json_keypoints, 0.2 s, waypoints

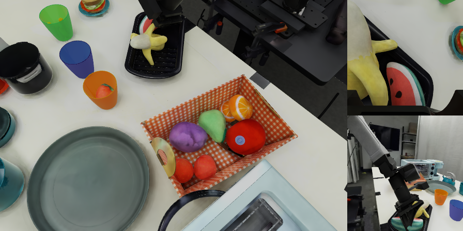R 331 -231 32, 36 -43 -83, -14 -90 40, 47. Camera 698 233 556, -31 -34 -89, -75 66 1
{"arm": {"points": [288.1, -180.4, 131.6, 336.1, -201.3, 18.6, 326.7, -261.5, 45.4]}}

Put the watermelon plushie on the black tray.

{"arm": {"points": [289.7, -172.7, 126.5, 339.9, -196.7, 16.9, 332.7, -245.7, 37.4]}}
